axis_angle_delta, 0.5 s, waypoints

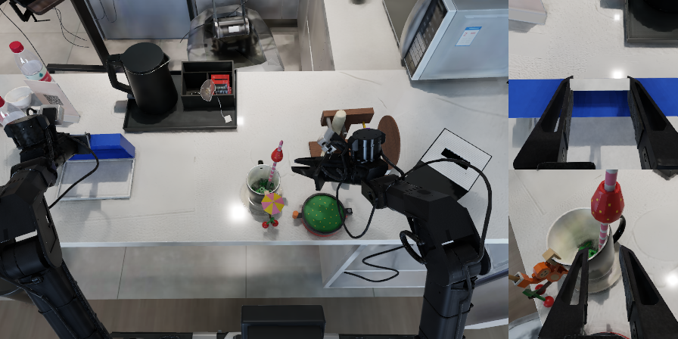R 431 -73 155, 33 86 -39, 85 -45 -27, 24. L 515 486 154, 79 4 -61, 5 -100 0, 40. Camera 2 28 918, 48 1 -88, 1 -100 0

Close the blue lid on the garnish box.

right position: 0.0 0.0 0.0; gripper: 2.5
left position: -7.9 -0.4 -2.8; rotation: -0.01 -0.97 -0.23 1.2; gripper: 3.7
